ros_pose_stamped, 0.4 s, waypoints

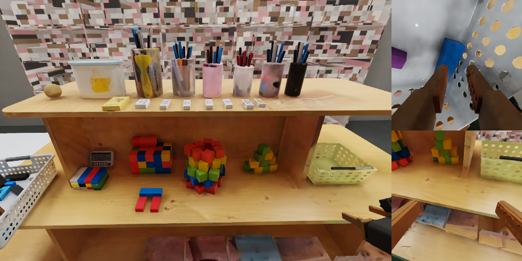R 437 -376 111, 85 24 -47, 26 -96 0, 72. L 455 536 57, -7 -53 -85, 52 -75 42, 17. Base. Camera 132 -3 482, 89 3 -46, 3 -100 -1
right_pose: {position: {x: 0.4367, y: -0.3756, z: 0.1108}, orientation: {x: -0.850, y: -0.113, z: -0.510, w: 0.071}}
right_gripper: {position: 0.0720}
left_pose: {position: {x: 0.4546, y: 0.5356, z: 0.0571}, orientation: {x: 0.928, y: 0.248, z: -0.107, w: 0.255}}
left_gripper: {position: 0.0165}
base: {forward: 0.0000, left: 0.0000, turn_left: 0.000}

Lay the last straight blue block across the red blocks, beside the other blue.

right_pose: {position: {x: 0.4367, y: -0.3756, z: 0.1110}, orientation: {x: -0.849, y: -0.113, z: -0.511, w: 0.070}}
left_pose: {position: {x: 0.4369, y: 0.5232, z: 0.0551}, orientation: {x: 0.934, y: 0.207, z: -0.104, w: 0.274}}
left_gripper: {position: 0.0160}
base: {forward: 0.0000, left: 0.0000, turn_left: 0.001}
